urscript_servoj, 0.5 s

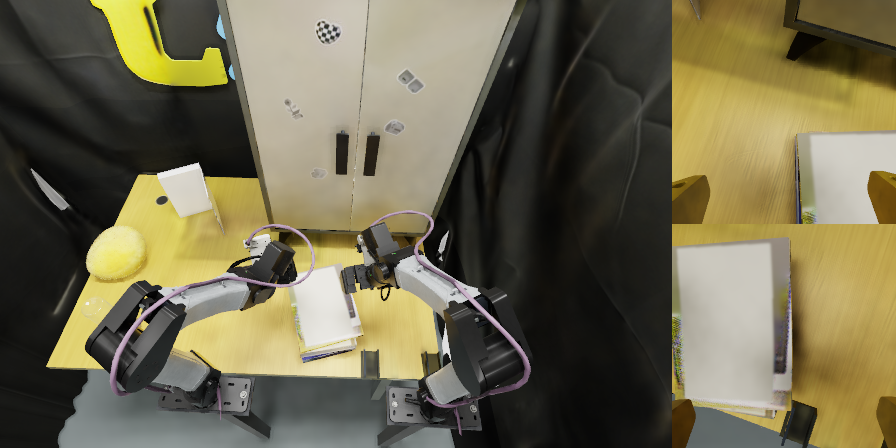R joints 27 87 50 -31 -5 10, 285 -102 261, 29 23 -93, 32 -94 -14, 94. L joints -32 83 35 -9 -26 -43, 306 155 255, 65 11 -75, 29 -95 11, 83. Camera -140 -31 1123, 57 2 -82, 5 -100 2
servoj([0.4647, 1.5252, 0.8689, -0.5404, -0.0814, 0.1793]) # right
rq_move(0) # right
servoj([-0.5528, 1.4401, 0.6024, -0.1561, -0.4515, -0.7581]) # left
rq_move(30) # left

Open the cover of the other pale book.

servoj([0.4678, 1.5289, 0.8697, -0.5400, -0.0722, 0.1831]) # right
servoj([-0.7221, 1.4268, 0.7338, -0.5343, -0.3706, -1.0194]) # left
rq_move(15) # left
